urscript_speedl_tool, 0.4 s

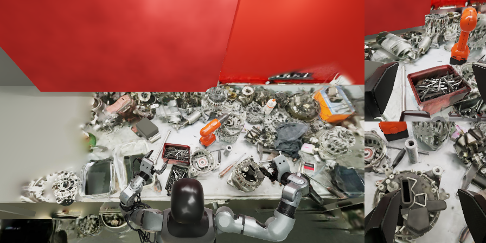R 400 872 307, -34 64 69, 90 1 43, 57. L -87 903 359, 55 9 83, 84 -1 -55, 82. Camera 1098, 2 85 52, 100 -2 0

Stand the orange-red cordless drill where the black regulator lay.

speedl(in_tool([0.000, 0.000, 0.000, 0.00, 0.00, 0.00]), a=5) # right
rq_move(74) # right
speedl(in_tool([-0.001, 0.130, 0.214, -0.32, -0.01, 0.03]), a=5) # left
rq_move(0) # left
